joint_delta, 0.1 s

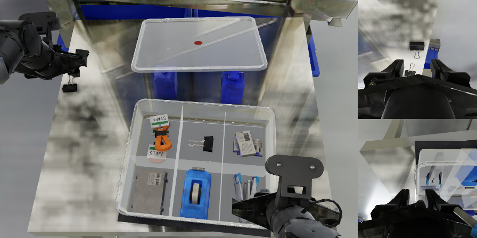R joints 67 72 -38 -39 57 93, 192 -147 98, 56 -3 -82, 7 100 1, 28. L joints 0 117 -92 2 50 -7, 480 306 65, 35 4 -93, -11 99 0, 49. Camera 7 -14 705, 49 6 -87, 4 -100 -5

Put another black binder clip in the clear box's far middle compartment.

R501511516488481523500 L500515530501457498501
